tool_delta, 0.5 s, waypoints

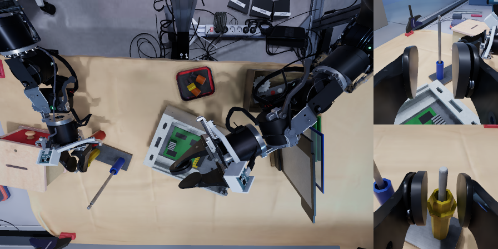R -305 437 -277, 0 12 -99, -100 0 0, 25. L -17 297 -205, -87 -13 -47, -47 -1 88, 29. Camera 553, -2 95 -32, 100 2 0

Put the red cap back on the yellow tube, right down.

R498493458499499502502 L500500500500500500501
